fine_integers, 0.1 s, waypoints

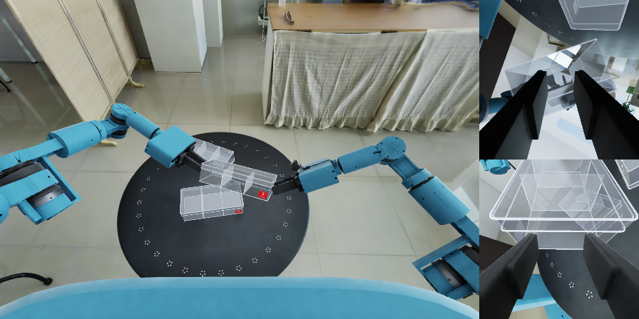R 429 -112 190, -7 88 -47, 73 -27 -62, 41. L 510 113 188, -42 -82 -38, 89 -30 -34, 23. Base. Head 0 50. Camera 64 -3 730, 66 0 -75, 0 -100 0
42875,-11155,18958,-18922,-8780,-4391,4147,50953,11265,18812,17241,15677,-14558,2309,0,0,0,1,8715

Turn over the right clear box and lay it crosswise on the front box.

41877,-10153,18958,-19546,-9216,-4875,4164,51154,11865,19012,18772,14730,-13470,2272,31,44,6,0,8680
